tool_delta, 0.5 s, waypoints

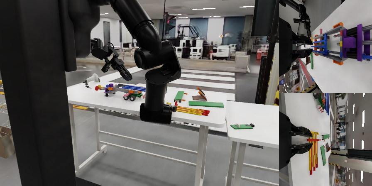R 176 385 1064, 46 26 85, 88 0 -47, 26. L -70 276 1346, 62 71 -33, 47 0 88, 18. Camera 412, 0 27 96, 100 0 0

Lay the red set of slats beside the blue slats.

R493500519501500500474 L500500500500500500501
